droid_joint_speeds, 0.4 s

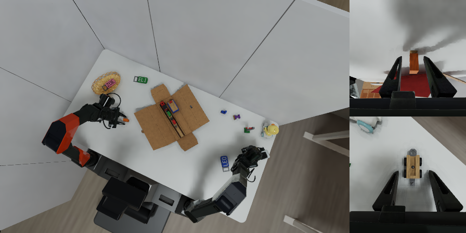R joints -19 118 -60 -10 -18 21, 416 -541 14, 48 -51 -71, -73 -68 -1, 53. L joints -7 103 -55 27 -26 -118, 288 225 22, 15 -48 -87, 95 30 -1, 37. Camera 224 -130 1103, 19 8 -98, 41 -91 0

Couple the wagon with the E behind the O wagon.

[0.01, 0.00, -0.05, 0.05, -0.02, 0.02, 0.80, 0.00, 0.00, 0.00, 0.00, -0.01, 0.01, 0.97]
